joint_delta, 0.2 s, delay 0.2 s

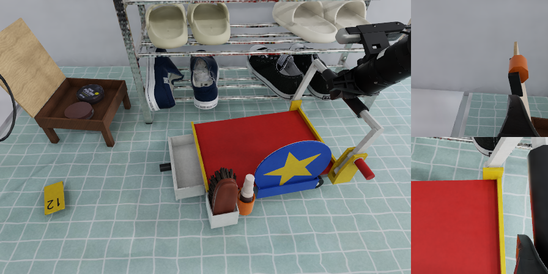R joints 4 98 -82 5 44 -7, 451 -242 204, 56 10 -82, 17 -98 0, 25. L joints 39 95 -63 62 -43 -50, 452 508 296, 100 6 -8, 5 -100 -4, 44. Camera 6 48 538, 69 0 -72, -1 -100 -1

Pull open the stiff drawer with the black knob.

R500500500500500500501 L402442582288689815501
